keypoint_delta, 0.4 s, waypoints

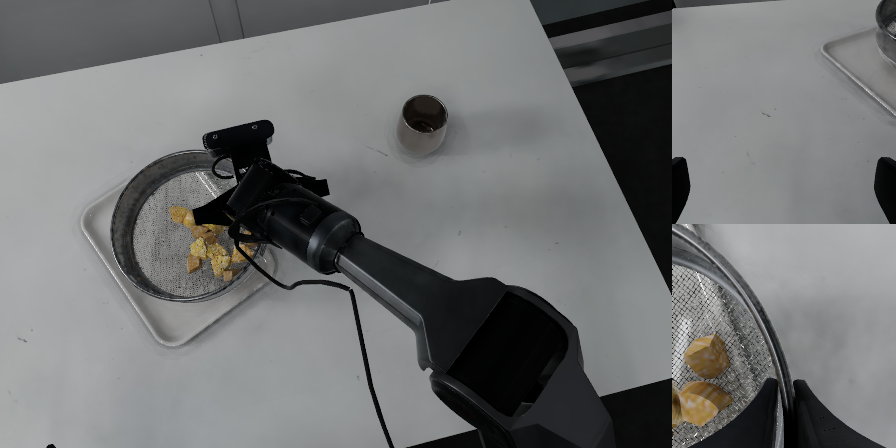R -96 674 307, -12 91 40, 97 2 25, 6. L -351 636 -23, -26 43 87, 97 8 25, 100. Camera 765, 0 93 38, 100 0 0

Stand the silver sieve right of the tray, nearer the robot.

R659505494505501497492502494 L500500500
